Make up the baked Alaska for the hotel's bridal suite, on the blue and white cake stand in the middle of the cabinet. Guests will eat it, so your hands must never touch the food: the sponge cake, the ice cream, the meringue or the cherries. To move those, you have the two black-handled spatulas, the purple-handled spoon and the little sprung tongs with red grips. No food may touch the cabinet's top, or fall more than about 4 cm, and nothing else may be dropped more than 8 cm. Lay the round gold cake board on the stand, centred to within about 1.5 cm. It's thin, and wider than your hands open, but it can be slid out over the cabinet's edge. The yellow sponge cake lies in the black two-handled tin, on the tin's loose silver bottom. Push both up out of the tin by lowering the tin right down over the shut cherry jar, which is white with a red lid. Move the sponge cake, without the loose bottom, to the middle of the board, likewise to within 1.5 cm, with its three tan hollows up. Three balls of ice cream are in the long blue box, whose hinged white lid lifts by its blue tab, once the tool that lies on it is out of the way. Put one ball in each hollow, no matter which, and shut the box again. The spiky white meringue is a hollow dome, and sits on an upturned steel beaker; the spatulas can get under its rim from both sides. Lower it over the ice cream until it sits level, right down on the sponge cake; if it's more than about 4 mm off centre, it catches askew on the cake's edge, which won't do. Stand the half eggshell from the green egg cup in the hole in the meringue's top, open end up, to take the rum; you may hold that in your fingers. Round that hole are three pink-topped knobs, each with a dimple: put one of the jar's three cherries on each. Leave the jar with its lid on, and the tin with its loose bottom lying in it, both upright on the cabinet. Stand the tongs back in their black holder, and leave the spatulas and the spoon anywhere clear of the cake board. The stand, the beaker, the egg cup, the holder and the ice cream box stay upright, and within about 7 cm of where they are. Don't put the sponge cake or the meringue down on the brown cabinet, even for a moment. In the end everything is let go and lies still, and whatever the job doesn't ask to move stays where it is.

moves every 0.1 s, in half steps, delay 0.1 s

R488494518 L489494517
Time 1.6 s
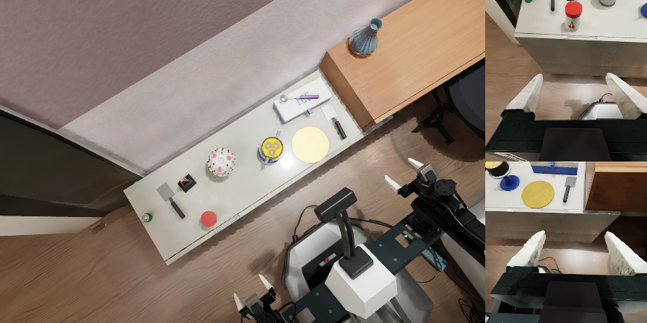C581 R636812293451555568582502557101 L504814194455561566581496559101

R475486536498500499500 L476488535498500499500
R465486552495500496500 L465490546493500496500
R462488559493500496500 L461492553491500495500
R460488561493500496500 L461492556494500495500
R454500558491498498500 L458502554493498496500
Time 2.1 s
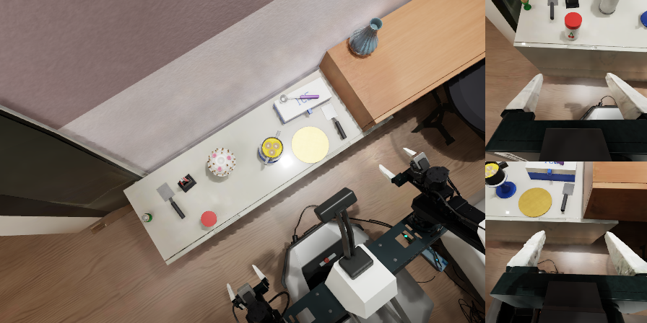C581 R630810304453558567582501557101 L497811203456563564581496559101

R458506564493500496500 L458510556493500496500
R461512563494502495500 L463516560494504492500
R459516565494502495500 L460520558492502494495
R453522560493496496500 L455524554491498495495
R456524560494496495500 L460528558492500494500
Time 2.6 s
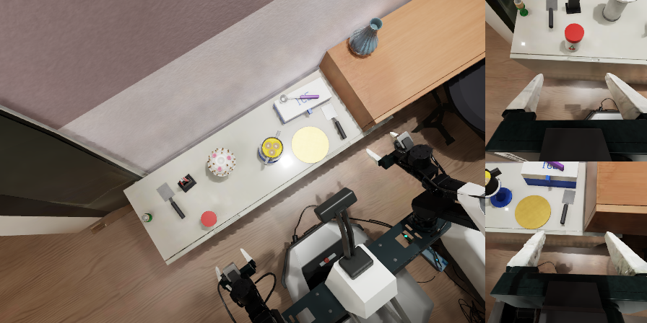C581 R618812319454563562582502558101 L486813218459568561581496559097

R474514538 L475518536495500496500
R475508524503490497490 L490518544496508499500
R470504517508480496490 L497516560496514499500
R468508517508480494494 L499522570495516496500
R475506508509480495493 L516518568498520499492
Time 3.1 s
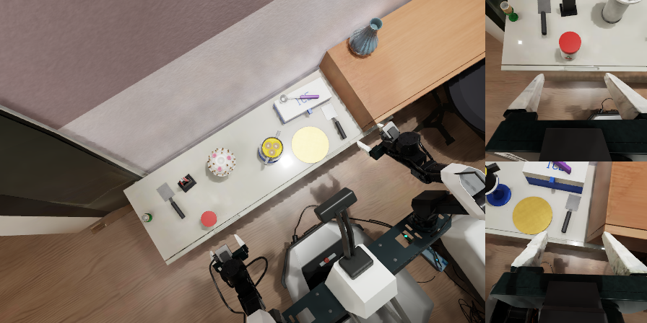C581 R612815325452565559576497565092 L483817229463571560584497555097

R477500499511478496493 L532512568500526500492
R483498496511480496500 L537510565500526500495
R484500494508478496491 L535510565500526500491
R483500496511476496492 L539510569500526500491
R486500499511480496500 L537510565500524500495
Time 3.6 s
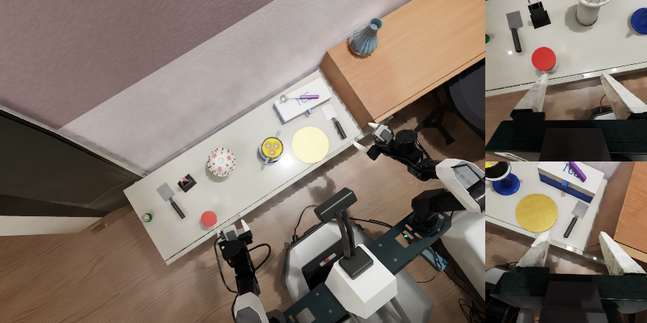C581 R607815325443562554561487578080 L489820245475571566593498537083

R484500497509480495492 L537510565501526498491
R481498498511478496492 L538510567500528500492
R481498498511480496495 L537510565500526500500
R482498500511480496491 L539510566501526498491
R479496501511478496492 L539512566500526500491
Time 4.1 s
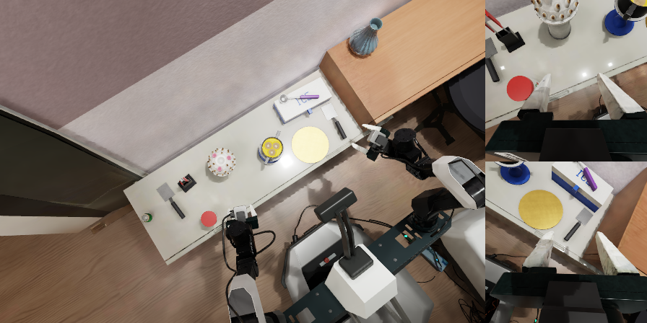C581 R604816324437560549544476587069 L498821260489570570599499517071

R479496503511480496500 L536512563500524500495
R477496502511478496492 L539510563501526498491
R476498501511476496492 L539510566500528500491
R480498502508480496495 L537510565500526500495
R479500501508480496491 L537512565500524500491
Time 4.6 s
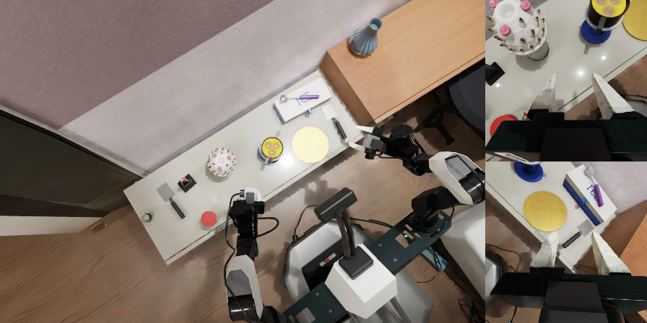C581 R599816324430558541524466591056 L506823275504570571600499494056

R475498502511476496492 L539512566500526500492
R475498502508478496500 L537510565500526500500
R476498504509478495492 L537510565501524498488
R473498504512474495492 L539510569503526500488
R475498505510480498495 L534512556502522501494
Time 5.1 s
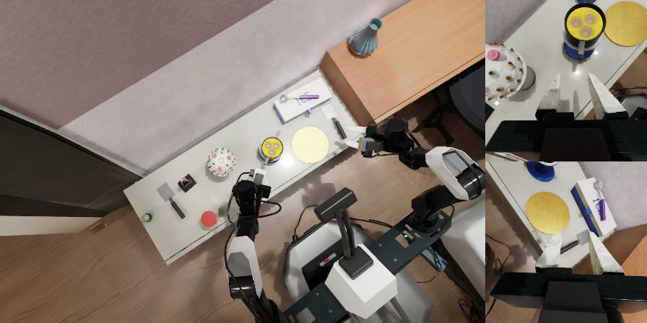C581 R593816324425559531501455589041 L516824292521570568596500471037

R471498507510478498491 L529510547500518500500
R466498506512470495492 L527508540500516500500
R461498509514466493488 L515504528501510498500
R461496512515466494492 L510506510
R459496515515468494489 L502504501
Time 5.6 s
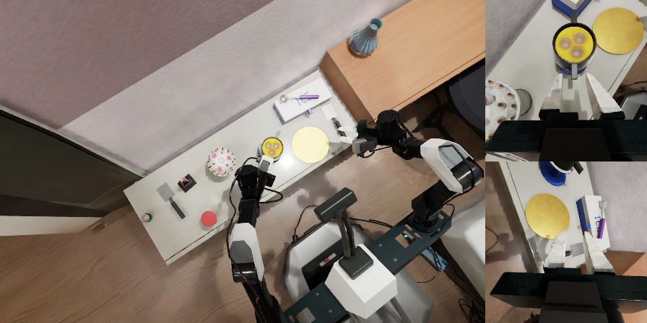C581 R586816326422560519479447582028 L520826300527570566592500462037

R459498515515468494492
R456500516514468493487
R456504516514468493490
R455510517515468494495
R453516519515468494500
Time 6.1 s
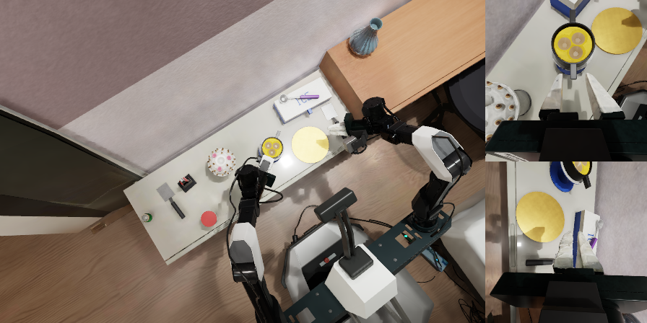C581 R576817330423564504451438561009 L521826300528570565592500461037

R452530520514466493490
R451538522514466493490
R454552521512470492500
R455558523511472493500
R468546517507480495500
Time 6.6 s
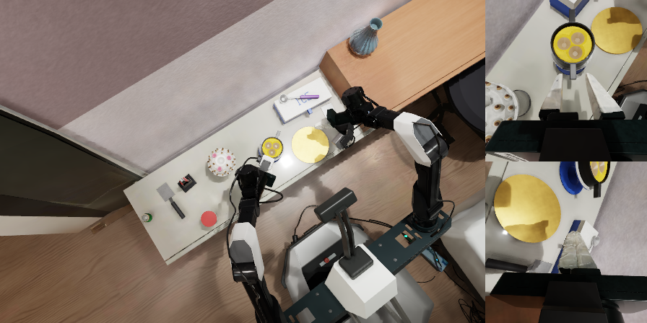C581 R566827335429569491433435535000 L521826300528570565592500461037

R468546517509480495500
R463548519512476495500
R466544516508482496500
R471542513507484495500
R475534511507484495500
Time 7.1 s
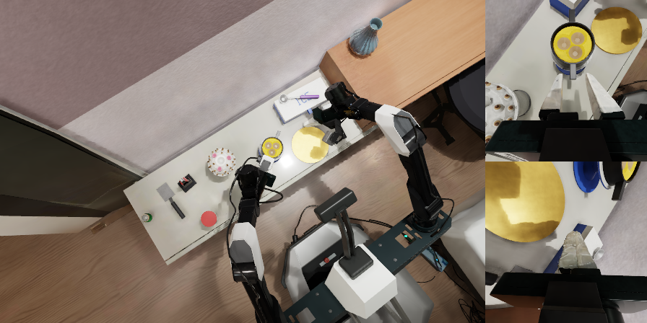C581 R559838339434574485425436517000 L521826300528570565592500461037

R474526512507486498500
R481524507504490498500
R484518507504492498500
R489510504503494500500
R490508502503496500500
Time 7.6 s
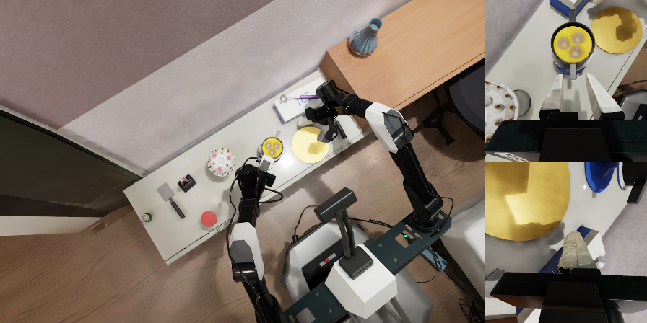C581 R555844341437575482423437508000 L521826300528570565592500461037

R490508502501494498500
R489510504501494498500
R488512505503494500500
R489512504504494498500
R492506501
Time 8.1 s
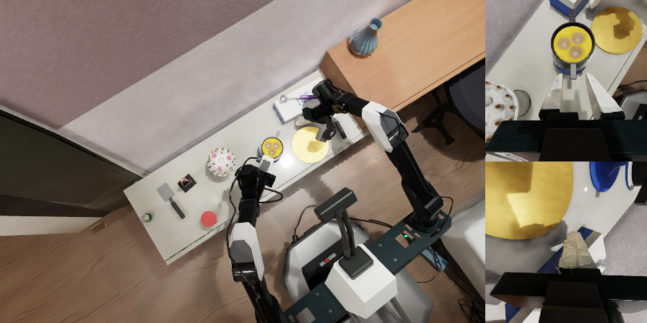C581 R554847342439577481422438503000 L521826300528570565592500461037

R494500498
R496498499
R497498500
hold
hold
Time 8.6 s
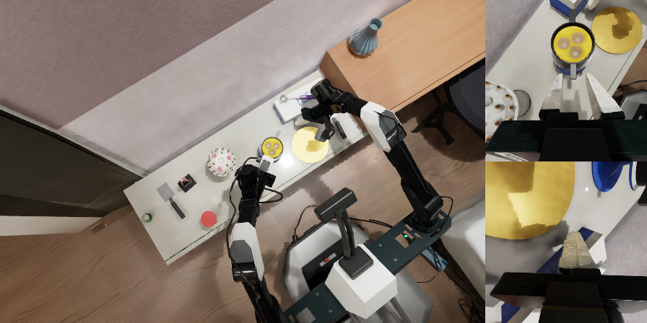C581 R553847342439577481421438502000 L521826300528570565592500461037

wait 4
R499512494 L502512507
R500526490497500500500 L503524513502498501500
R503534487 L504536517500498503491
R503534490 L504538514499500502491
R502528494 L504534514499500502495
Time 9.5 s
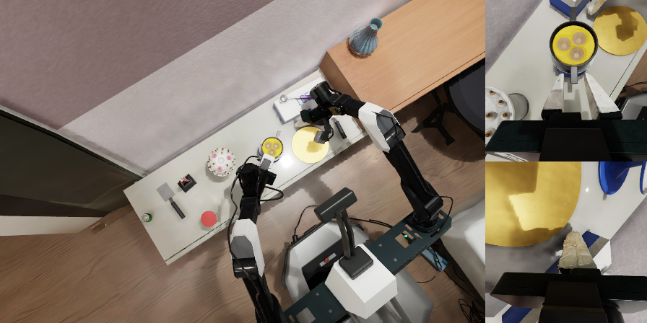C581 R553852341439577480421438502000 L522831303528570566592500461029

R501522498 L501530514
R509510486 L501516511500500500472
R519504474 L499506504500500500472
R528504460 L499476502502500501487
R531504456 L500454500502498501490
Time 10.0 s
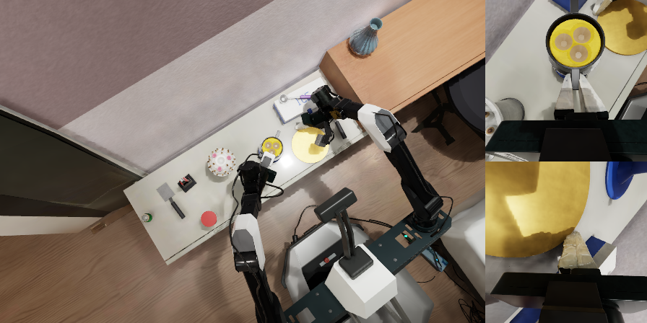C581 R555853338438576481422437501000 L522835304528570565592500461012

R531504453 L490440490502498501490
R533504454 L483430480506498499490
R528504460 L469448462506498499490
R522504467 L461472447
R519504474 L456490443502496501490
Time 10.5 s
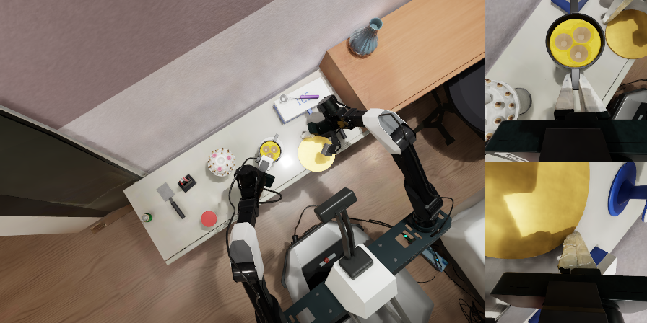C581 R560853329438576481422437501000 L518827298527571565592500461012

R512490482 L458492442
R508474491 L458486442504496501490
R504462495 L456486440504496501490
R508462484501500506514 L456488440504496501490
R516466469500498510509 L456490437504496501490
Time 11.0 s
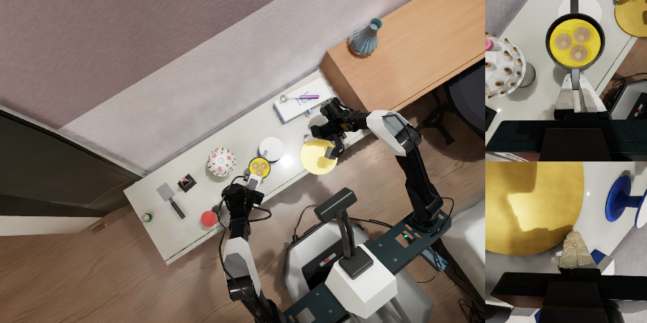C581 R563849326438576480422438502003 L508828281526572564593499463012

R524472455497498510506 L456490437504496501490
R529482446497496513500 L454490439504496501490
R534490437499496514500 L456490440503496503490
R538496433497496513500 L456492440503494503490
R539496431496494515506 L457492439503496503490
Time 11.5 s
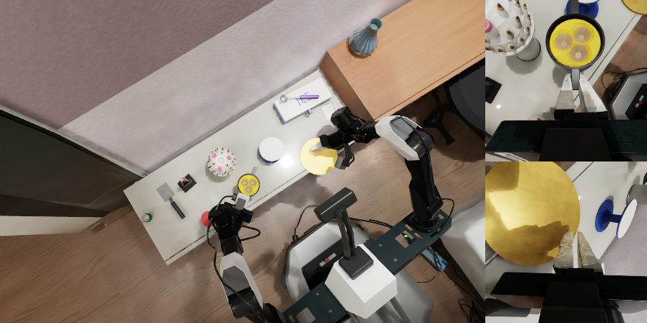C581 R570846312432569476429430501009 L498828265525571565594499465012

R538494433497494516506 L456494437
R539496434497494516500 L454494439503494503490
R541496435498494519508 L456494437502494501490
R544500435498494519508 L456496437
R547502437498494519505 L456496437500496503490
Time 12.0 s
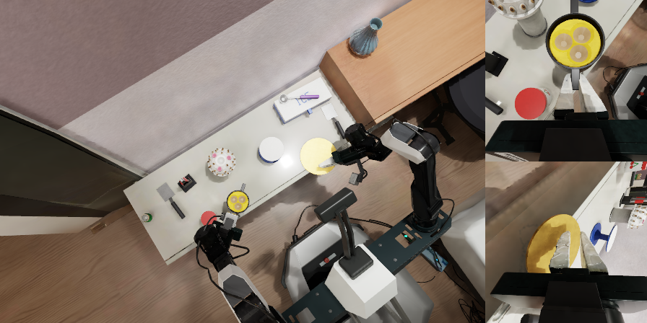C581 R577845298424558471440420499019 L490828251524571566594499466012

R543504445496492520510 L456498437500494503490
R538504454498490522509 L457498436502494501490
R535504461499492520505 L460500441
R530508476497492523509 L464500449
R524512486497488529509 L469500456499496502490
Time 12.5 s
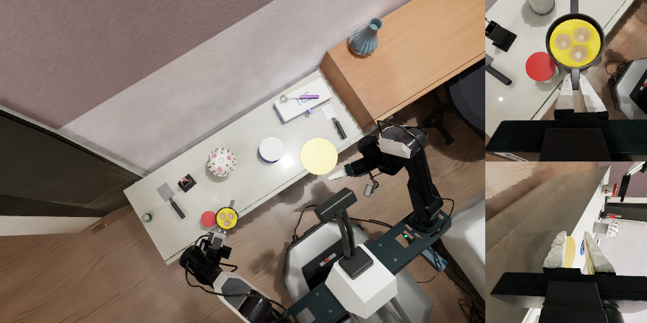C581 R585844286416540464458409495032 L480829236523570567595500468012

R512530507499490523505 L479498478
R503538518499494517500 L491496495
R495534525501496514500 L497494503
R496530520501496511500 L500496503
R497522516502496510500 L500496503
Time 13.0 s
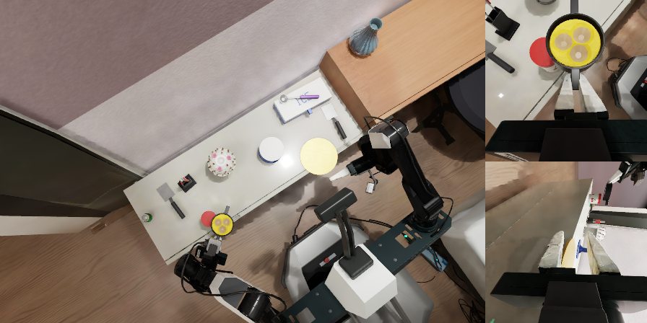C581 R586850288413524457477403493039 L477829232521571567595500470012

R500514510 L500496503
R501510508499500504500 L500496503
R501510508501498506500
R500514510501498506500
R498512512501498506500
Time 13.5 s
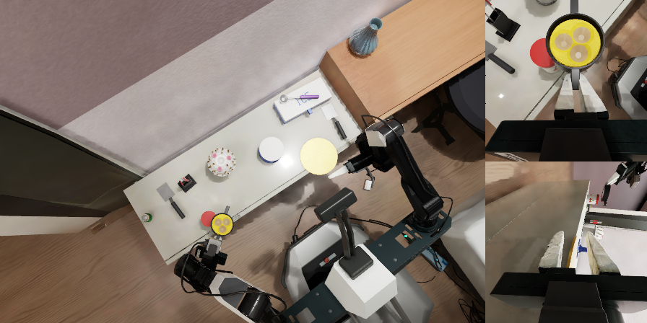C581 R586854290413520455482402492039 L477829232521571567595500470012

R500512510501498506500
R499506507
R500502503
hold
hold
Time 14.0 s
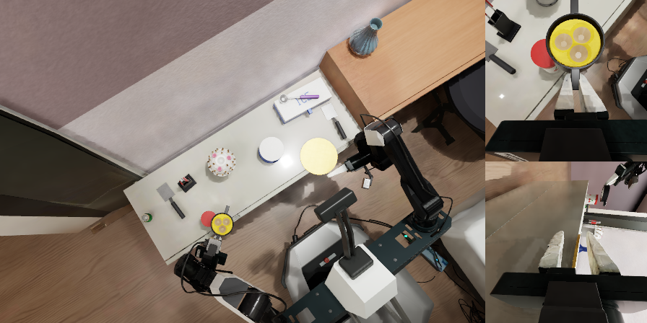C581 R586855291413518454484402492039 L477829232521571567595501470012

R490498510499500502491 L482502506
R478496518499498502491 L464504512
R471496523499498502494 L448506516
R470492524 L443510515
R480494515502500501486 L451512512
R492496506502500501487 L462516508
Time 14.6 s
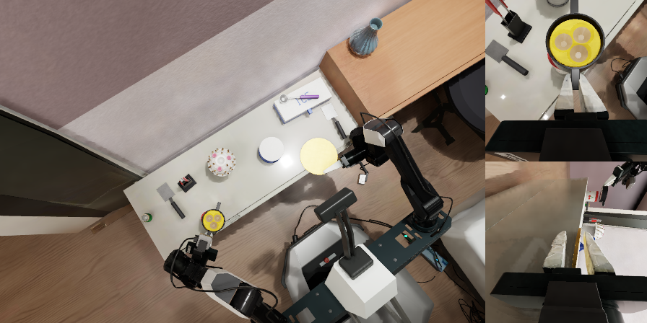C581 R581855295413517454484401493027 L468829236521571568595501470012

R499490502500500500485 L482522503
R500484500500500500490 L494526498
R500480500500500500486 L501530496
R500480500501500498490 L504534495
R503490500500502497495 L505536497
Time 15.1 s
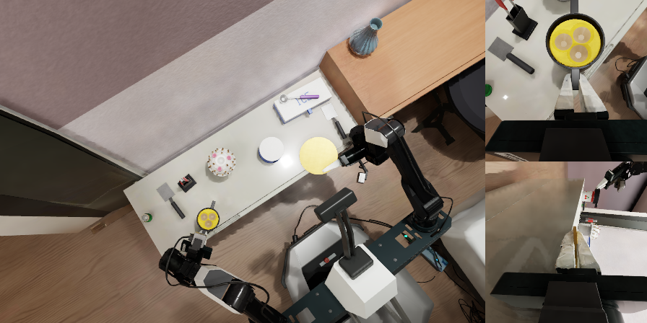C581 R580852296413516453486401492005 L464834237520570568595502469012

R503492500500502497495 L503536497
R500474500500500500495 L504536495
R500454500 L504538495
R496434502 L504542495
R492424504 L504546495
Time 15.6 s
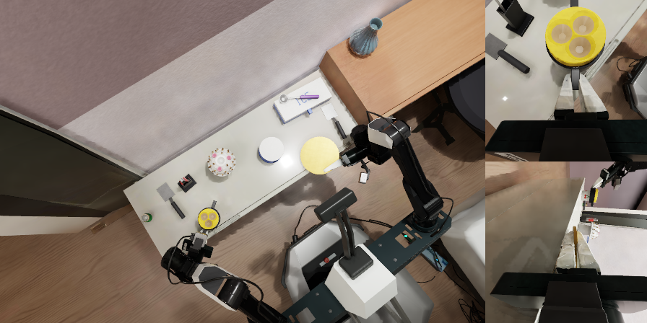C581 R580845295413518453483402494005 L464840238520570569595503469012

R470432511501500506495 L504546495
R449444518500500510495 L504544495
R450460516504498511495 L504536495
R445476517502498510495 L504530495498498496490
R432484522498498512495 L504528495
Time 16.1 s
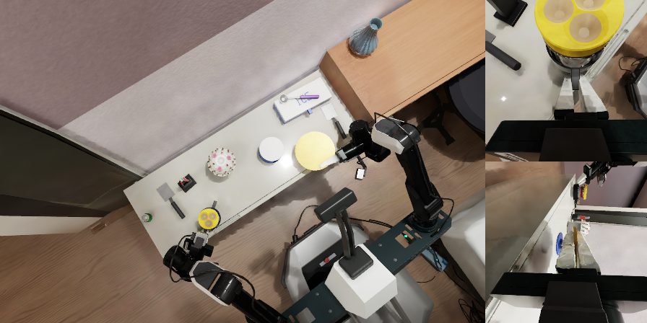C581 R572835298413514453486401496005 L464847238521570569595502469012

R431490521500498513495 L503526497
R431496521498498512495 L504518495
R428494521498498512495 L504512495
R428494521500498513495 L502510494
R429494514500498510495 L501508496
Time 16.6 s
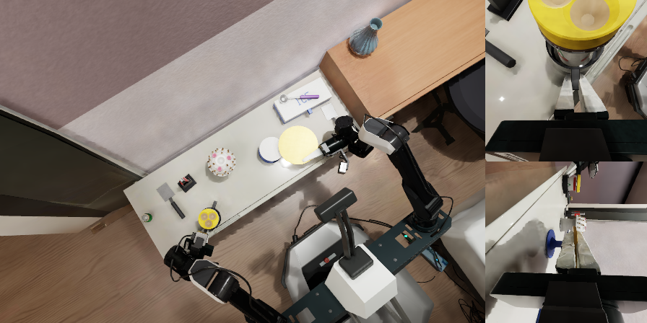C581 R556834304412506452493400500005 L464850237521569569595501469012

R426494508500500510495 L501508496
R429492504498498509495 L504508495
R438494490501498508495 L503506497
R448496481 L501504498
R459494474
